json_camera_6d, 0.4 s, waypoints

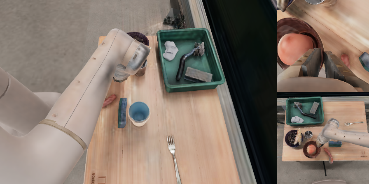R -96 -66 764, -21 13 97, 49 87 -1, 6. Camera 754, 0 -45 -89
{"arm": {"position": [-0.096, -0.066, 0.764], "rotation": [0.846, -0.472, 0.249, 0.490, 0.872, -0.011], "gripper": 0.006}}

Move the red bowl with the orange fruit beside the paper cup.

{"arm": {"position": [-0.075, -0.046, 0.691], "rotation": [0.848, -0.472, 0.242, 0.490, 0.872, -0.014], "gripper": 0.000}}
